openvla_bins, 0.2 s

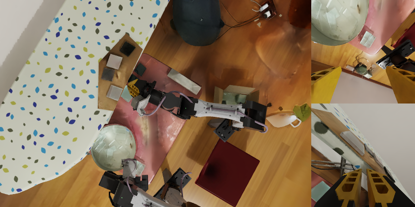R -98 -69 1003, -90 -42 9, 25 -69 -68, 9. L -107 336 1108, 1 12 99, 100 -2 0, 93. Camera 1304, 1 -10 -99

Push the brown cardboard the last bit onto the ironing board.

128 128 128 129 129 127 25 128 128 128 128 128 128 253
